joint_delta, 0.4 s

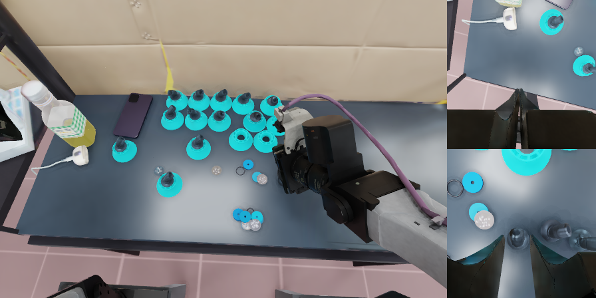R joints 21 77 32 -5 -3 -3, 283 -111 51, 58 28 -76, 44 -90 0, 28. L joints 27 77 86 -71 5 10, 251 346 257, 46 13 -88, 27 -96 0, 0. Camera 71 8 578, 45 4 -89, 4 -100 -2

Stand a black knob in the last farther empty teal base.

R502527500508502501499
